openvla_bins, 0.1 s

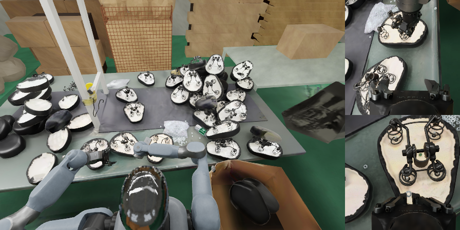R -182 314 1274, 6 35 94, 92 36 -19, 11. L -394 286 1098, 37 19 91, 21 94 -28, 76. Camera 1224, 2 -70 -71

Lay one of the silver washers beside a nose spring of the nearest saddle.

127 128 129 128 128 128 0 128 128 128 128 128 128 185
